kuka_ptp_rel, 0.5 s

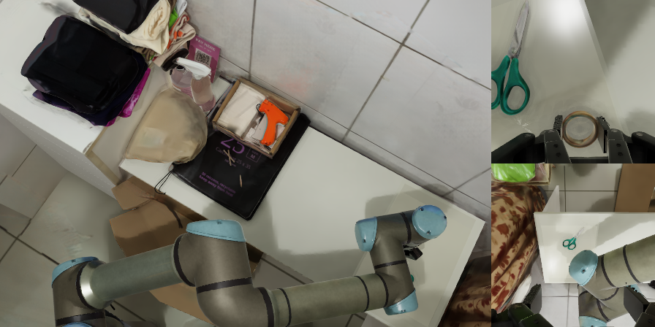R joints 46 -128 111 -96 -71 -40, 371 -326 427, 48 -1 -88, 0 100 -1, 88. L joints 41 -32 48 -107 -91 -29, 647 -282 20, 0 0 -100, 34 94 0, 40. Camera 248 -34 1454, 26 15 -95, 51 -86 0

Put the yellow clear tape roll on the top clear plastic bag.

L: PTP_REL {A1 0.00, A2 -0.44, A3 0.55, A4 -0.46, A5 0.00, A6 0.03}
L: GRIP(52.5)
